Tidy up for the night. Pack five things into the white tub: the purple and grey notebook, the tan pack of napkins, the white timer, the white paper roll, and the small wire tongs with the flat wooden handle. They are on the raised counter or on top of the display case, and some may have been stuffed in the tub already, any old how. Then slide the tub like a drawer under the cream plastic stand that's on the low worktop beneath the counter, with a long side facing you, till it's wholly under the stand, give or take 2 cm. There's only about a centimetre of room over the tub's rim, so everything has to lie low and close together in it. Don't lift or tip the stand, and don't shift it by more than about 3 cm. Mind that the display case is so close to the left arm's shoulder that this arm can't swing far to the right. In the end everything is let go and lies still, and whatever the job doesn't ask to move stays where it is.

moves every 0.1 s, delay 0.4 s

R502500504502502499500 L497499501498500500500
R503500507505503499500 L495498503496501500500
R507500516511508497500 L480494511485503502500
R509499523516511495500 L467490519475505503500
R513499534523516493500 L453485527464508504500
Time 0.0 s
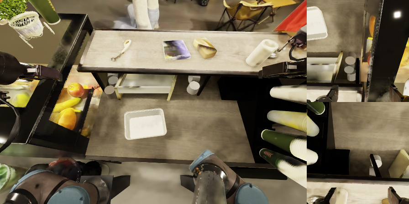C563 R601580315502586550400502501087 L418582314501588547400500501088

R517498542528520491500 L443482532457509504500
R519498546532522490500 L436482535452510504500
R520497549534524490500 L432482536450510504500
R519497549535524490500 L434489531452509504500
R519497548535524490500 L438496527455509504500
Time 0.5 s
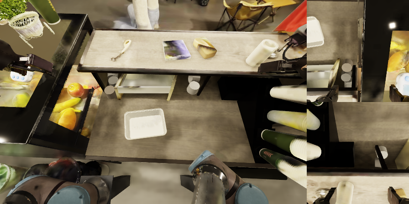C563 R603580321511579560401505511087 L412580318499595530400498505088

R518497547535524490500 L452506516467507503500
R517497546534523490500 L466514508477505502500
R515497541531521492500 L479514502486503501500
R513498536528519493500 L488511500493501500500
R508499524520513495500 L494507500496501500500
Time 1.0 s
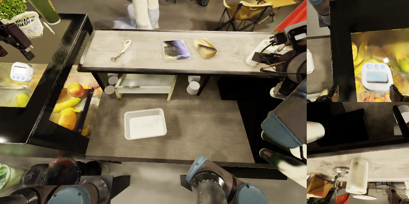C563 R610579336536553577407509537087 L393576328495598481401498516088

R505500515513509497500 L497503500
R502500508507505498500 L498501500
R501500504504502499500
hold
hold
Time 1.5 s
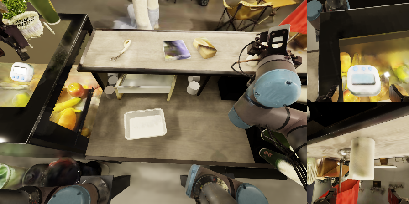C563 R615578348556525579418502557087 L386579329493594467402500519088

hold
hold
hold
hold
R502507503
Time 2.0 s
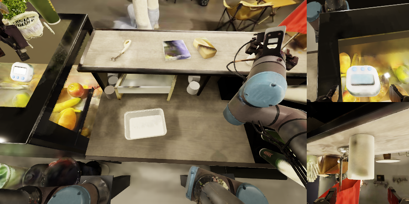C563 R616578349558520579420500560087 L386579329493594466402500520088

R505512507
R511526514
R516538519
R518546522
R519550523
R518541522
R518531521
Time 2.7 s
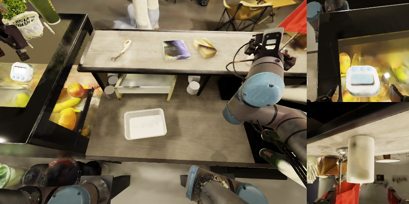C563 R617581351558520579419500559087 L386579329493594466402500520088

R513520516499500500460
R510511511500500500460
R506505507500500500460
R504502504
R502500502500500500460
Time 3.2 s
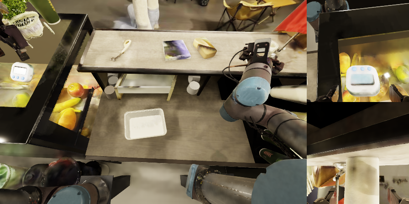C563 R622594358558521579419500559087 L386579329493594466402500520088

R501500501500500500460
R501490500500500500460
R500480500499500500460
R485469489494499501460
R469462479489497501490
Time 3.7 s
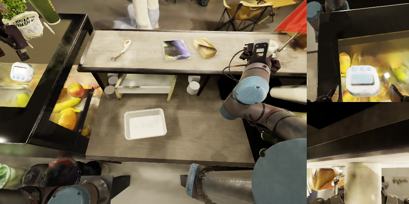C563 R623596360558521579419500559059 L386579329493594466402500520088

R447475464482495503490
R430490453477493503490
R418505444473492504490
R412515439470491504490
R408522436468491504490
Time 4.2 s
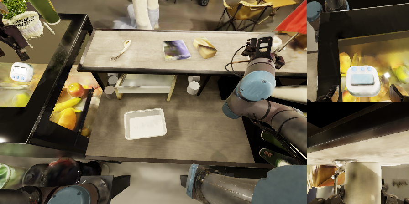C563 R621590358557525578419502558058 L386579329493594466402500520088

R407525435468491504490
R407528437467491504490
R407532438467491504490
R407538442467490504490
R408542445467490504490
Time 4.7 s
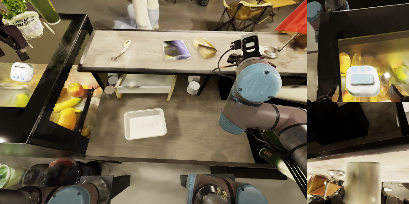C563 R597591343549549572414513549058 L386579329493594466402500520088

R409549450467490504490
R410554455467490504490
R411561461467490504490
R412565465467490504490
R414570470467491504490
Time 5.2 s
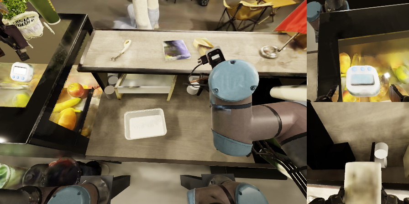C563 R568602326539573556409523534058 L386579329493594466402500520088

R415573473467491505490
R416574475467491505490
R417575476467491505490
R419574477468491504490
R420573477469491504490
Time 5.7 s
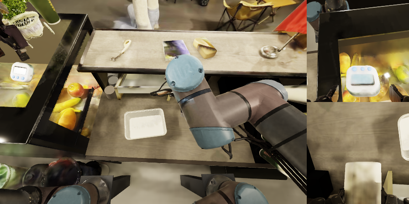C563 R542620315531590530405527515058 L386579329493594466402500520088

R430564480473492504490
R439556483477493503490
R458539487484495502490
R473525491490497501490
R485513495494498501490
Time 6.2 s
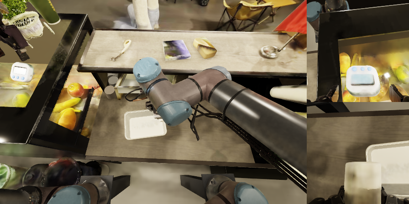C563 R517643309525597501403525497058 L386579329493594466402500520088

R493506497497499501490
R496503498
R498501498
hold
hold
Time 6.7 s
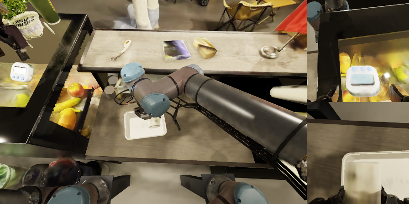C563 R505654305523596486403521488058 L386579329493594466402500520088

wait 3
R501507501
R501515501
R502532501
R503547502
R504553502
R506554502
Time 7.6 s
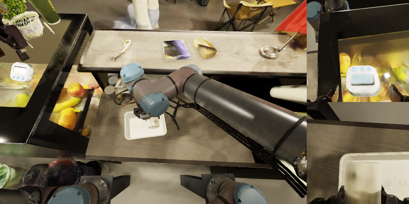C563 R504655305522596485403520488058 L386579329493594466402500520088

R506549501
R506543501
R505530501500501499514
R504519501500501499510
R503510501500501499510
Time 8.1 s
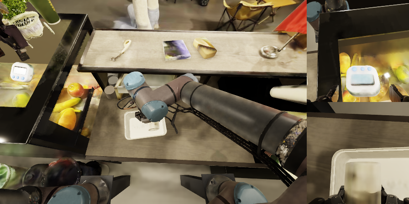C563 R504667305522596485403520488058 L386579329493594466402500520088

R502505501500501500510
R499494502500500500505
R497485503
R493461506
R489438510
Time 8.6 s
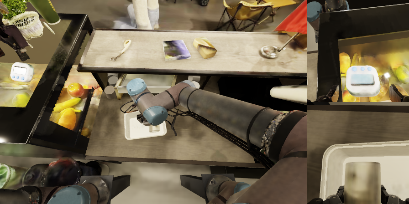C563 R506676305522596485403521488065 L386579329493594466402500520088

R499419510501499501520
R510407509501498502520
R525400506502497504520
R536398505502496504519
R544397503503496505505
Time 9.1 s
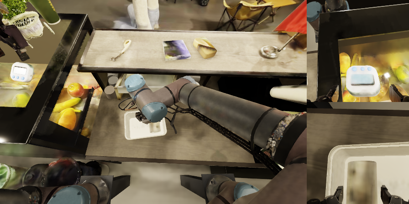C563 R504668306523596485403521488068 L386579329493594466402500520088

R547398502503495505500
R551398505503495505500
R552399508503495506500
R555403518503495506500
R557407527503494506500
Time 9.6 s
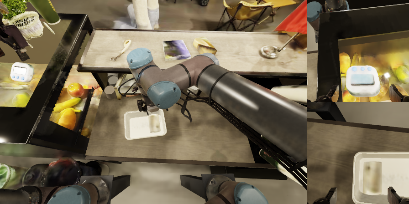C563 R511639308520597488403518485087 L386579329493594466402500520088

R558416542503494506500
R559424554503494506500
R558436568503494506500
R558447578503494506500
R556459587503495506500
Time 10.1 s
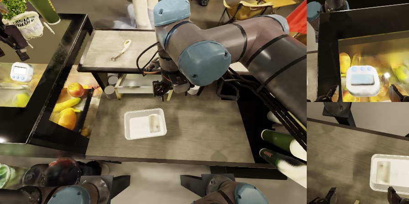C563 R527609312514599491403512480087 L386579329493594466402500520088

R555467593503495506500
R553473596503495506500
R553476599503495505500
R552482600503495505500
R552487601503495505500
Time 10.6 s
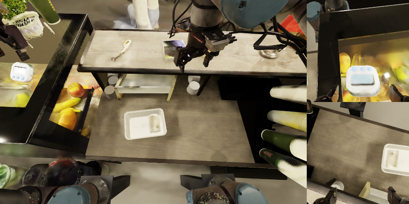C563 R544590333508600495404507474087 L386579329493594466402500520088

R546510587502496505500
R539531574502496504500
R528541550501498503500
R518544532
R510533518
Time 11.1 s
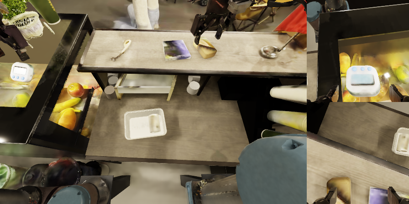C563 R559584362503600499405502469087 L386579329493594466402500520088

R506524509
R503514505
R502508502
R502504501
R502503501
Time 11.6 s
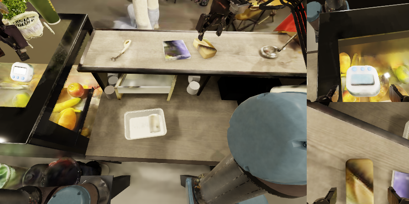C563 R566593377500600500406500466087 L386579329493594466402500520088

R501502501
hold
hold
hold
hold
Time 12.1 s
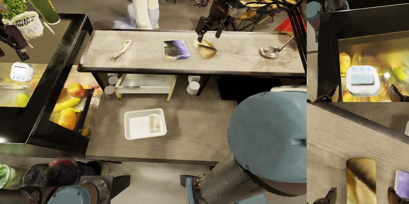C563 R567596378500600500406500466087 L386579329493594466402500520088

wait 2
R500509500500499500500
R499518500500498500500
R499526500
R499529499
R499523499500498500460
R499515499500499500460
R499509499500499500460
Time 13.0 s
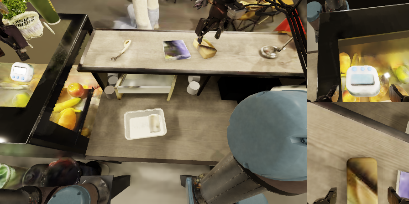C563 R567598378500600500406500466087 L386579329493594466402500520088

R499504499
R499501499501500500460
R499500499501500500460
R499490499500500500460
R499479498500500500460
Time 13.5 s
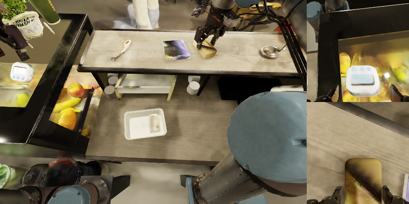C563 R567604378500600499406500465064 L386579329493594466402500520088

R489466482500501499460
R480455468501501497490
R466464445501503496490
R455474427502504494490
R448488413502505494490
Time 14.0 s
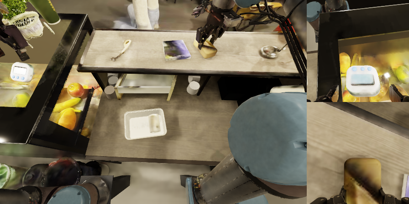C563 R567603378500600500406500465053 L386579329493594466402500520088

R443497405502505493490
R442502402502505493490
R441504400502505493490
R439510401502505493490
R437515403502506493490
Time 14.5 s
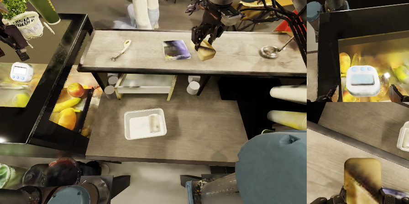C563 R556594361504600501405504468053 L386579329493594466402500520088

R434526410502506492490
R431536416502506492490
R430550427502506492490
R429561437502506492490
R430572451502506492490
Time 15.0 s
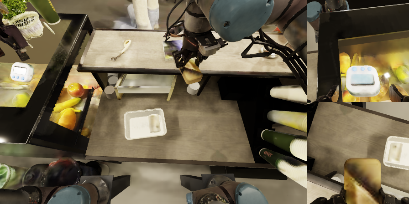C563 R538596332511599502404511473053 L386579329493594466402500520088

R430581462502506492490
R432588472502506492490
R433592478502506493490
R435593483502505493490
R437592485502505493490
